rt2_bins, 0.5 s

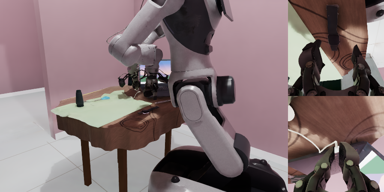R 404 -176 69, 9 -42 -90, 66 -66 37, 8. L 161 56 93, 0 0 -100, -90 43 0, 56. Camera -357 1076 424, 47 -84 -27, -87 -49 1

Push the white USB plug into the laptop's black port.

0 123 123 119 130 124 130 255 128 128 128 128 128 128 138
